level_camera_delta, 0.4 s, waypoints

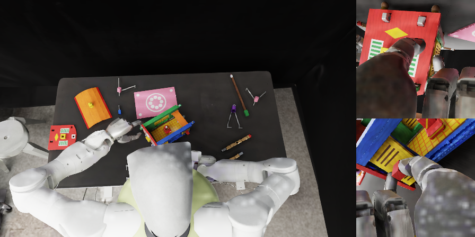R -44 1131 251, -57 1 82, 82 0 57, 10, tips -37 -84 195, -35 -100 194, -20 -74 103, 1 -77 96, 20 -84 87. L -168 1138 339, 67 73 15, 21 -39 90, 21, tips -43 78 197, -42 108 198, -20 74 102, 0 76 96, 18 82 86. Camera 1217, 1 94 33, 100 -1 0

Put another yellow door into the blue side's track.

R500495501502500502490t500500500i500500500m500500500 L500500500500500500499t500500500i500500500m500500500
